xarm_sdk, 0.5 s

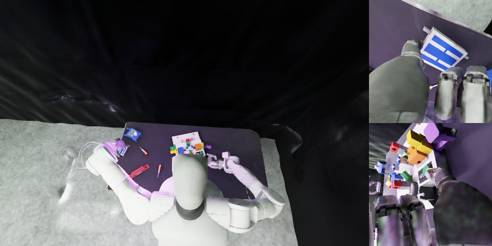R 417 -118 93, 78 56 -30, 52 -83 -18, 25, tips -39 -78 198, -35 -108 196, -18 -75 99, 1 -78 91, 19 -87 80. L 413 534 53, 6 24 -97, 92 -39 -5, 71, tips -53 58 200, -54 143 200, -17 75 101, 3 76 93, 21 82 84. Camera -86 36 1324, 53 2 -85, 8 -100 2
right.set_servo_cartesian([417.0, -118.3, 92.6, -148.4, -69.5, 2.3])
right.set_gripper_position(227)
right.move_thumb(-38.8, -77.7, 198.4)
right.move_index(-34.9, -108.4, 196.4)
right.move_middle(-17.6, -74.7, 98.9)
right.move_ring(1.1, -78.3, 90.5)
right.move_little(19.3, -86.8, 80.1)
left.set_servo_cartesian([412.7, 534.2, 53.3, -177.3, -14.1, 66.2])
left.set_gripper_position(633)
left.move_thumb(-52.9, 57.6, 200.2)
left.move_index(-54.0, 142.5, 200.5)
left.move_middle(-16.6, 74.8, 100.8)
left.move_ring(2.8, 75.5, 92.7)
left.move_little(20.6, 82.5, 84.1)

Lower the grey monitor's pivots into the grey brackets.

right.set_servo_cartesian([418.7, -120.0, 95.9, -160.7, -71.4, 16.6])
right.set_gripper_position(245)
right.move_thumb(-38.6, -78.4, 198.1)
right.move_index(-34.8, -108.3, 196.3)
left.set_servo_cartesian([399.2, 508.6, 61.9, -177.9, -14.2, 63.5])
left.set_gripper_position(562)
left.move_index(-54.0, 142.6, 200.5)
